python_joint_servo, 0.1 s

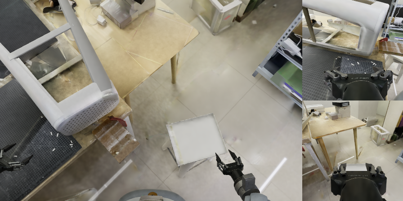R joints -120 73 64 133 18 -29 -33, 307 -323 111, 79 22 -58, 26 -97 -2, 61. L joints 117 -47 -92 -85 -27 11 75, 294 584 142, 71 -41 -57, -49 -87 2, 102. Camera 75 -4 1303, 38 2 -93, 3 -100 -1
right.servo_j([-2.098, 1.271, 1.119, 2.319, 0.321, -0.510, -0.568])
right.gripper.move(0.061)
left.servo_j([2.039, -0.818, -1.605, -1.478, -0.467, 0.196, 1.312])
left.gripper.move(0.102)

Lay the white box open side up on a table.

right.servo_j([-2.095, 1.261, 0.999, 2.275, 0.273, -0.460, -0.495])
right.gripper.move(0.049)
